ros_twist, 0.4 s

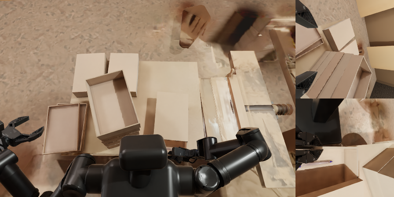R 152 -161 53, 6 57 -82, 100 -9 0, 6. L 264 550 427, 71 -41 -57, -49 -87 2, 103. Camera 1 -33 1341, 40 2 -91, 2 -100 -1

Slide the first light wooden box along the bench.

right_twist: {linear: {x: -0.035, y: -0.006, z: 0.000}, angular: {x: 0.00, y: -0.01, z: 0.02}}
right_gripper: {position: 0.000}
left_twist: {linear: {x: 0.000, y: 0.000, z: 0.000}, angular: {x: 0.00, y: 0.00, z: 0.00}}
left_gripper: {position: 0.103}
